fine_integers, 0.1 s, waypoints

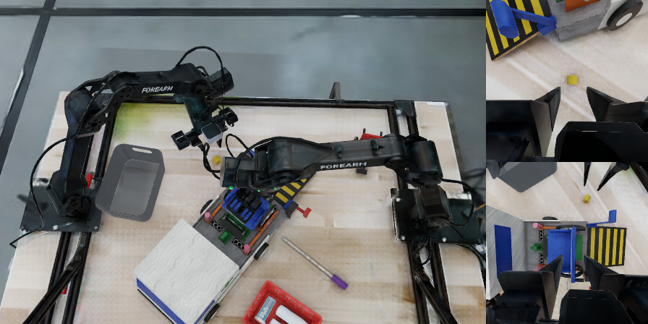R 11 -15 164, 16 21 -96, 79 -61 0, 35. L 182 107 53, -33 -21 -92, -54 84 1, 39. Camera -309 -5 1013, 42 2 -91, 3 -100 -1
1149,-1462,16444,-26965,-13215,-3616,3460,18199,10731,5326,7766,-26375,1501,3943

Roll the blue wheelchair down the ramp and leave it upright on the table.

1541,-1030,14226,-26820,-13307,-3835,3032,18186,10715,5286,7679,-26456,1569,3958
